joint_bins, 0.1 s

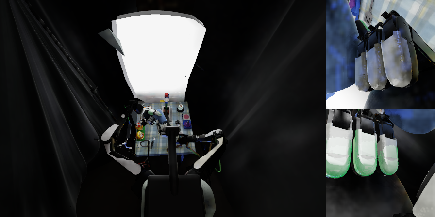R joints -46 -80 59 -35 75 -145, 389 43 227, 75 64 -19, 40 -66 -64, 62, tips 47 121 71, 59 39 85, 27 85 -5, 45 78 -12, 57 80 -32. L joints -2 -68 85 -24 83 -27, 409 59 229, 18 -98 -1, -1 1 -100, 70, tips 33 -122 76, 39 -28 84, 18 -76 6, 34 -76 -8, 49 -75 -21. Camera -171 38 1256, 55 -1 -84, -1 -100 0

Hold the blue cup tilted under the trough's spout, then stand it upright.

128 128 128 128 128 128 67 128 128 128 128 128 128 128 128 128 128 128 128 128 128 128 128 128 128 128 128 128 71 128 128 128 128 128 128 128 128 128 128 128 128 128 128 128
